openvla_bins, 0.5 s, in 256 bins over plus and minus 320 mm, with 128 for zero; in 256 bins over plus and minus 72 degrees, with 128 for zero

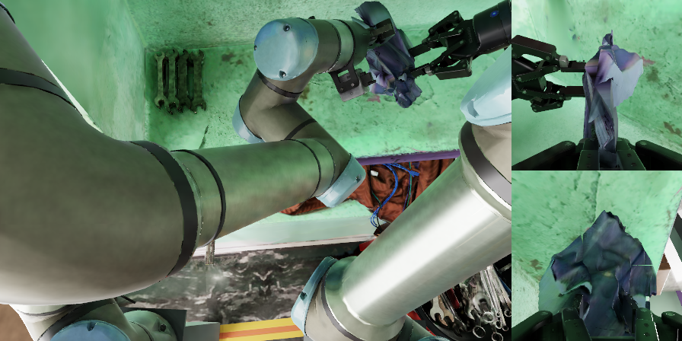R 325 -220 730, -70 22 68, -7 93 -37, 46. L 224 -242 682, 63 -29 73, -69 23 69, 10. Camera 759, -1 -38 -93

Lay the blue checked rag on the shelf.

143 130 131 127 141 116 255 109 131 128 126 126 116 1
